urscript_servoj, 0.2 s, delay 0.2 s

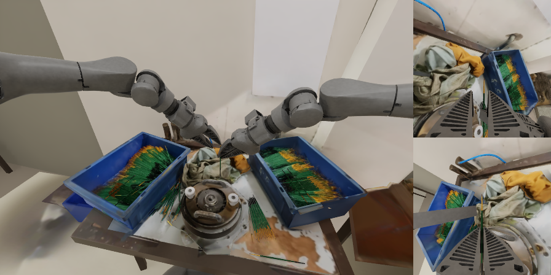R joints 33 -65 -114 -120 151 -20 -31, 402 -37 232, 38 53 -76, 8 -84 -54, 3. L joints -31 51 107 -100 -152 33 26, 444 -12 258, 31 -59 -75, -19 -81 56, 31. Base. Camera -116 26 636, 85 -1 -53, 0 -100 2
servoj([0.5846, -1.1400, -1.9826, -2.0885, 2.6328, -0.3521, -0.5481]) # right
rq_move(249) # right
servoj([-0.5426, 0.8952, 1.8681, -1.7379, -2.6600, 0.5843, 0.4462]) # left
rq_move(189) # left
set_base([0.000, 0.000, 0.0000])

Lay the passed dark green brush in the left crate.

servoj([0.5914, -1.1111, -1.9663, -2.1129, 2.6740, -0.3124, -0.5789]) # right
rq_move(255) # right
rq_move(187) # left
set_base([0.000, 0.000, -0.0003])
